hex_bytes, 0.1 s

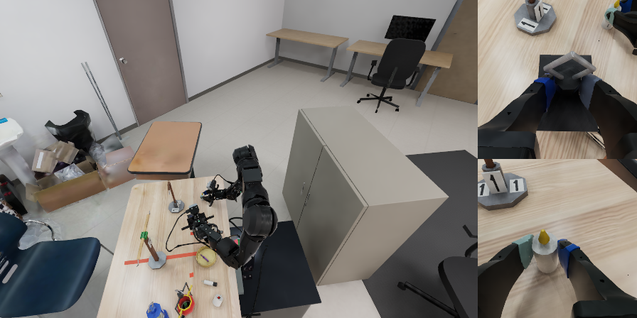R -225 1077 878, -92 33 21, 22 0 98, 24. L -234 999 675, -38 52 76, 89 0 45, 22. Camera 1116, 0 66 75, 100 0 0

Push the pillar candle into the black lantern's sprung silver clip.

8487B67A684A7F77F6E42800800800800800800E88
